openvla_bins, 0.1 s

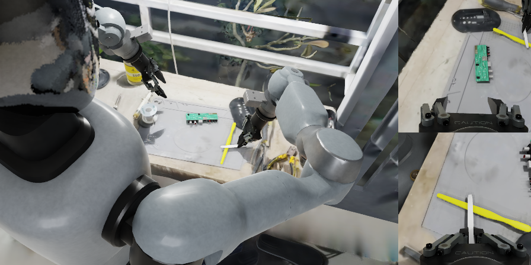R 133 42 1172, -36 57 74, -7 -80 59, 9. L -116 -146 1177, 46 49 74, 10 80 -59, 68. Camera 984, 1 -59 -80

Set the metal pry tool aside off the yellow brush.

128 123 121 128 128 128 0 128 128 128 128 128 128 171
